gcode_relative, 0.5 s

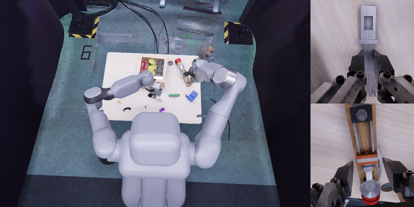R 623 -225 73, 30 13 -95, -40 92 0, 45. L 442 16 11, -10 -21 -97, -93 38 1, 12. Camera -40 0 1374, 30 1 -95, 4 -100 0

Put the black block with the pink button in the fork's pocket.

T1 G91 G1 X-36.4 Y40.4 Z5.2 A1.8 B5.0 C-12.9 S29.4
T2 G91 G1 X-0.6 Y1.9 Z30.4 A-0.2 B-0.3 C-0.3 S0.0
